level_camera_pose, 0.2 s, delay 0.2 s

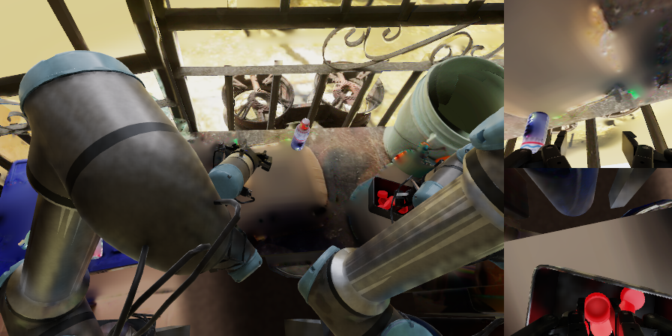R 513 813 296, 0 100 0, -99 0 12, 29. L 45 751 451, 25 67 69, -93 -3 37, 63. Camera 867, 5 89 46, 100 -5 0
R628703324500600500401500512029 L511688363525567569407497537063

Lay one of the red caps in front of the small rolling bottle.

R601690337499600504401499510000 L469691345477584549403474498063
